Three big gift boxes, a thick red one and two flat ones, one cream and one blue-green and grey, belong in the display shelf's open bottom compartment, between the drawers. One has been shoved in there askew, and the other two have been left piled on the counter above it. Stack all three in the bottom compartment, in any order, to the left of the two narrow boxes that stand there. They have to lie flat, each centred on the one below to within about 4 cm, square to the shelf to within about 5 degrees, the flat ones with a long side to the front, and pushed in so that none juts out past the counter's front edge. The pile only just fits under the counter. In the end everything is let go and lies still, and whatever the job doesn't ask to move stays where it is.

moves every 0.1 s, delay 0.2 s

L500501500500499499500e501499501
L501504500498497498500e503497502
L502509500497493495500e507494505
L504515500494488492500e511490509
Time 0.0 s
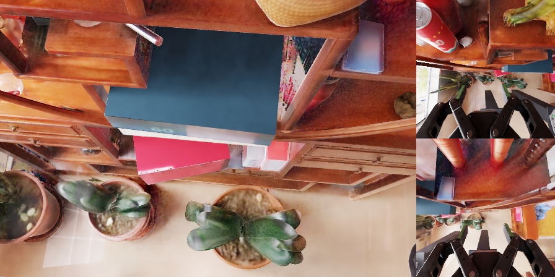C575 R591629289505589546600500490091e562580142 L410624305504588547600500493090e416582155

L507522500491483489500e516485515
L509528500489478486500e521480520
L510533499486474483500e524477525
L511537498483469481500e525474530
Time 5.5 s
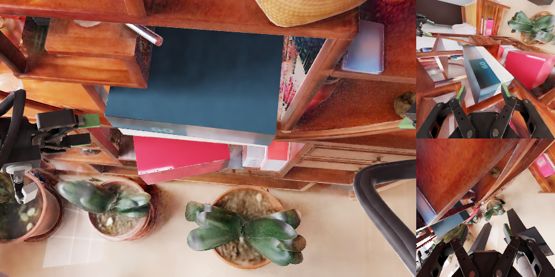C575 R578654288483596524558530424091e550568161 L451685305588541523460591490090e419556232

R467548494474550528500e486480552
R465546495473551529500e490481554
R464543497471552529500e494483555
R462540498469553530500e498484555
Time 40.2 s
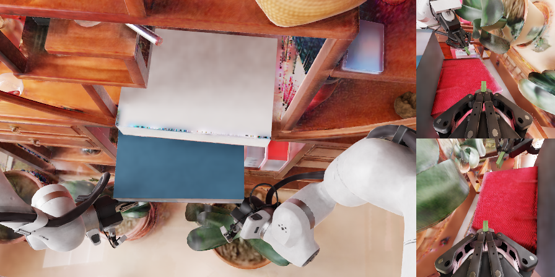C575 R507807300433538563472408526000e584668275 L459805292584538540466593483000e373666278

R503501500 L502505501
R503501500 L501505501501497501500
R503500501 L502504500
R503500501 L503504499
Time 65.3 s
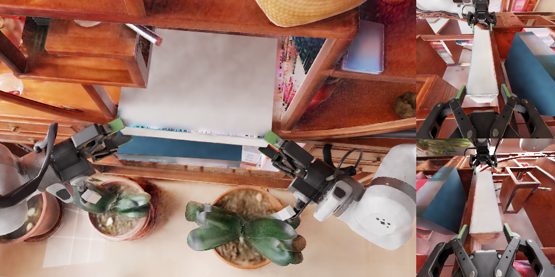C575 R528714309420500560500400500091e607597263 L460714315589499545500600501090e396593282

R501500498
R501500498
R501500498
R501500498
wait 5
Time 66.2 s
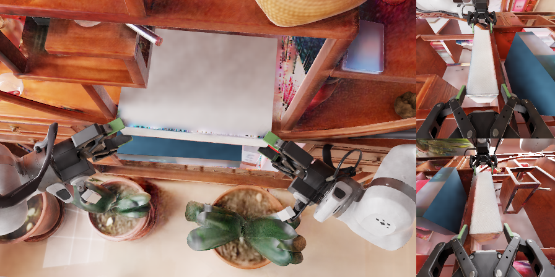C575 R528714308420500560501400501091e607597263 L460714315589499545500600501090e396593282

hold
hold
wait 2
R500500500500500500460 L500501499500500500460
R500500500500500500460 L500501499500500500460
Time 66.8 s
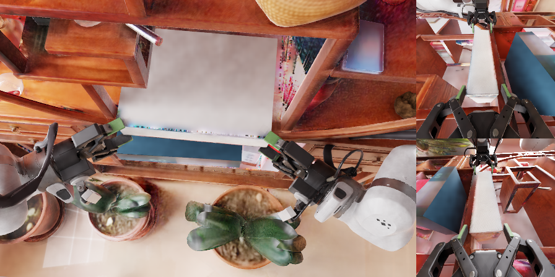C575 R528714309420500561501400501091e607597262 L460714315589499545500600501090e396593282

R500500500500500500460 L500501499500500500460
R500500500500500500460 L500502499500500500460
R499499500501500500460 L500503499500501501460
R499499500501500500460 L500503499500501501460
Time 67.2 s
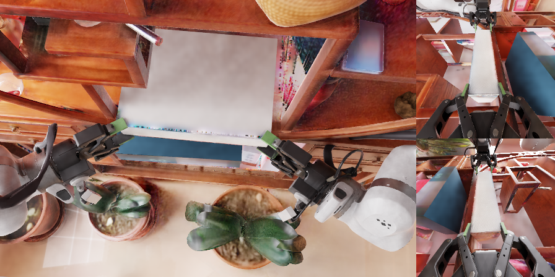C575 R528714308421500561500400501075e607597262 L460713315589498546501600501075e396593282

R499499500501500500460 L500503499500501501460
L500503499
L500503499
L500503499
L500503499
R499499491501499500490 L500503490
R498499482501498500490 L499503480500503501490
R497498472500497500490 L499502471500504501490
R497498464500496500490 L498502461500505501490
R496498460500495500490 L498502457500504501490
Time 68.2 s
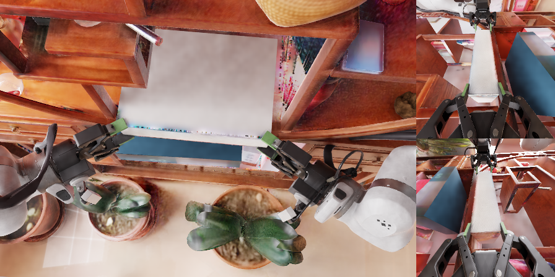C575 R528714307421500561500400501074e607597262 L460713314589498545501600501074e396594282

R496498461501494500490 L498501457500504501460
R500500500500500500490 L500500500500500500460
R500500500 L500500500500500500460
R500500504 L500500510
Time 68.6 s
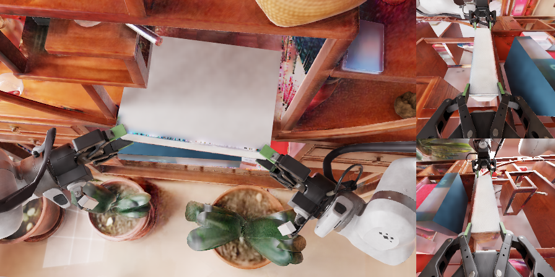C575 R527715300420501560500400501071e608597262 L460714310590499543501600501071e395594282

R500500504 L500500510
R500495504501500500490 L500496509
R500490503 L500493509
R500489501501499501490 L500492505
R499488498 L500491500
R499488494501498501490 L500491494
R499488490501497501490 L499491488501501500490
R498488486501497501490 L499491482
R498488482501496501490 L499491477501502500490
R497489479501495501490 L499491472
R497489479501495501490 L498491470501503500490
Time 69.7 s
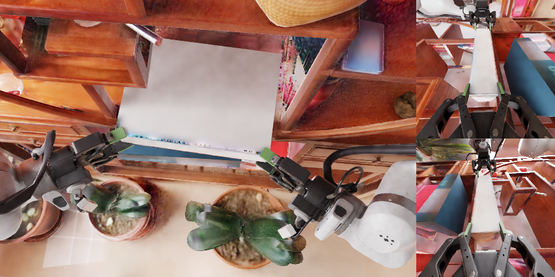C575 R527715299420501560500400502071e608597262 L459714309590499543501600501071e395594282

R497489482501495501490 L499491473
R497489484501495501490 L499491474
R498489486502495501490 L499491475
R498489486502495501490 L499492475
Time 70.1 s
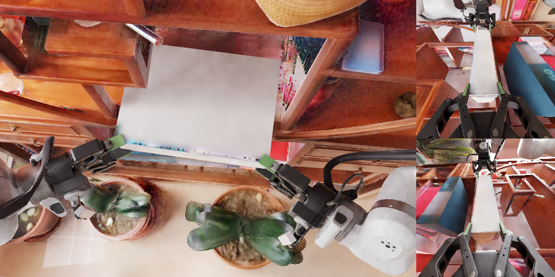C575 R527715295419501559500400502072e609597261 L459714305591499541501600500071e395593282

R498489487502495501490 L499492476501502500490
R498492489502495501490 L499494479
R498495490502495501490 L499497480
R498495491502496502490 L499497482
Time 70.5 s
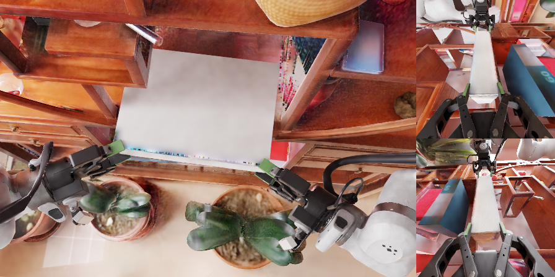C575 R526715293419502558500400502071e609597261 L459714302592499540500600500071e394593282

R498495492502496502490 L499497483
R498495492501496502490 L499497484
R498495493501496502490 L499497485
R498494494501497502490 L499497487
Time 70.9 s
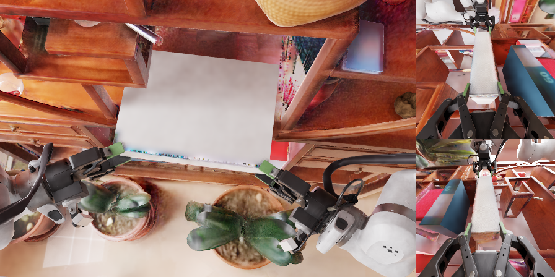C575 R526715292418501558499400502071e609597261 L459714301592500540500600501071e394593282

R498494495501497502490 L499497489
R498494496501497502490 L499497490
R498494497501498502490 L499497492
R498494498 L499497493
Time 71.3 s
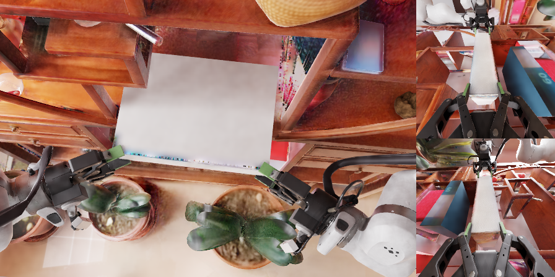C575 R526715291417501556499400501071e609597261 L459714299592500539500600501071e394593282

R498494500 L499497495
R499495502 L500497497
R499495503 L500497499
R499495503 L501497501
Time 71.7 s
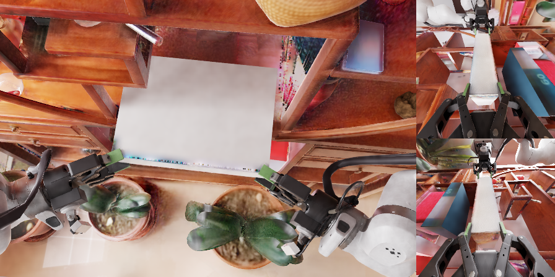C575 R526715290416501555499400501072e609597261 L458714297592500539500600501071e393594281

R499495504 L501497502
R499495504 L501497502
R499495504 L501497502
R499495504 L501497502
R499495503 L501497502
R499495503 L501497502
R499496502 L500497502
R499497501 L500497503
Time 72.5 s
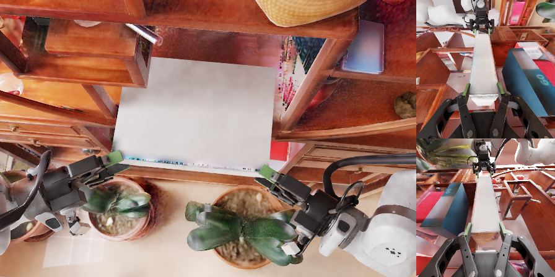C575 R526714291417500555500400501072e609597261 L458714297592499539500600501071e393594281

R499498500 L500498503
R499498500 L501498503
L501498503
L501498502
L501498502
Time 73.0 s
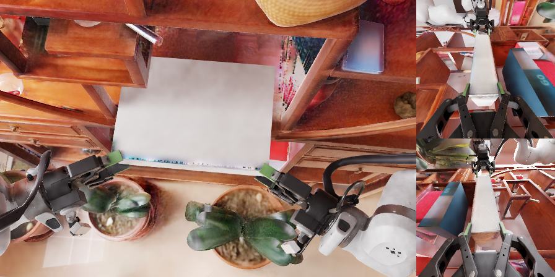C575 R526714291417499556501400500072e610597261 L458714297592499540501600501072e393594281

R498501499 L501499502
R498501498 L501499502
R498501498 L501499502
R498501498 L501499502
R499501498
R499502498
R499502498 L502499500
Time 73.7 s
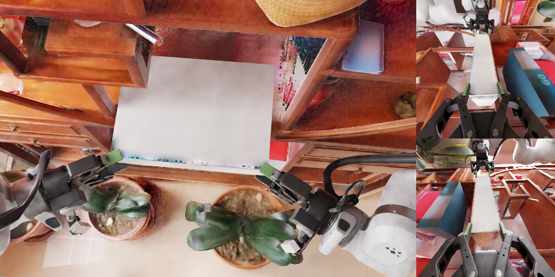C575 R526713291417499556502400500072e610597261 L458713298592499540501600501072e393594281

R500502498 L502499499
R500502498 L502499499
R500502496 L502498496
R500502494499499498490 L502496493500501500490
R499502493 L502496493
R499503491 L501497490
R500505490499499498490 L501499487
R500505490499499498490 L502499487
R500505491499499497490 L502499488
